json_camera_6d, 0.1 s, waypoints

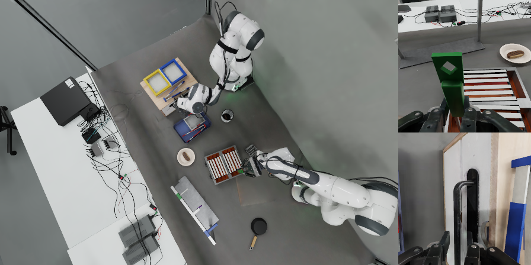R -115 -230 1361, -32 -27 91, -53 -74 -41, 25. L 281 261 1253, -71 42 56, -39 -90 18, 20. Camera 1479, 0 -17 -99
{"right": {"position": [-0.115, -0.230, 1.361], "rotation": [-0.786, 0.611, -0.096, -0.528, -0.744, -0.410], "gripper": 0.025}, "left": {"position": [0.281, 0.261, 1.253], "rotation": [-0.584, 0.089, -0.807, -0.387, -0.904, 0.180], "gripper": 0.020}}

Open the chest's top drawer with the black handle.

{"right": {"position": [-0.118, -0.230, 1.371], "rotation": [-0.784, 0.614, -0.090, -0.535, -0.742, -0.405], "gripper": 0.025}, "left": {"position": [0.281, 0.261, 1.253], "rotation": [-0.579, 0.086, -0.810, -0.385, -0.905, 0.180], "gripper": 0.000}}
